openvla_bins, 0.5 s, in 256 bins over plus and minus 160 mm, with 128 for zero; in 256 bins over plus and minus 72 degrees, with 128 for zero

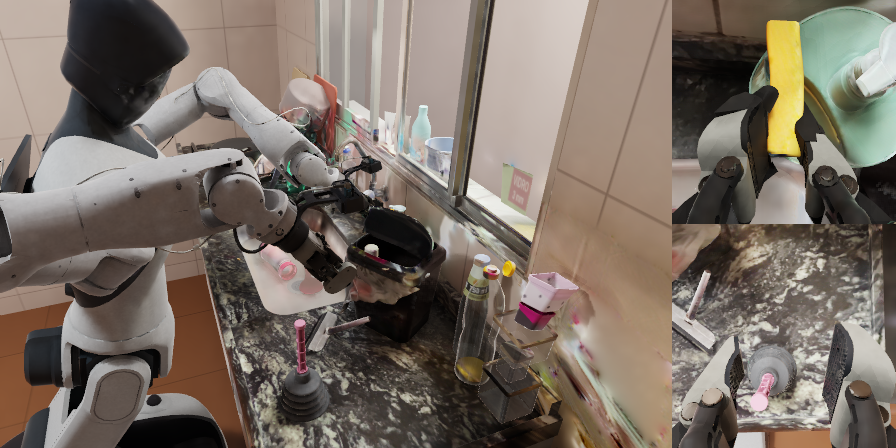R 8 82 814, 63 54 56, 33 47 -82, 51. L 119 -26 1320, 78 45 43, 35 26 -90, 9. Camera 932, 0 -87 -50

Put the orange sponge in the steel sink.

128 128 128 128 128 128 111 72 137 104 125 133 138 0
